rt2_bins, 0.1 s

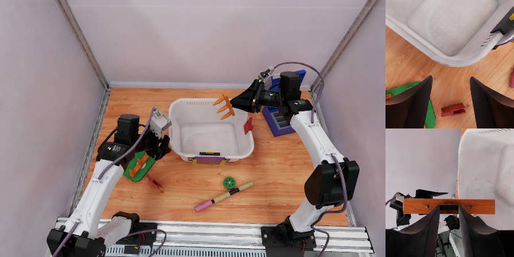R 424 -87 300, 39 87 -29, 6 -34 -94, 25. L 281 175 221, 50 -63 -60, -75 -66 7, 52. Camera -89 48 970, 51 3 -86, 3 -100 -1

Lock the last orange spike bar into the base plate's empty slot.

0 121 136 125 135 132 129 255 128 125 131 124 125 126 97
